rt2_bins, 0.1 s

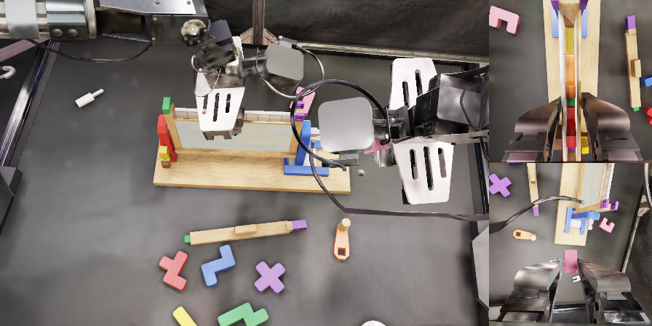R 95 -178 225, 29 19 -94, 93 18 33, 15. L 165 16 133, 0 -16 -99, -100 -5 1, 19. Camera -168 -42 699, 42 5 -90, 11 -99 -1

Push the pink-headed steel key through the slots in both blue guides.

0 125 129 126 124 122 141 255 128 128 128 128 128 128 255
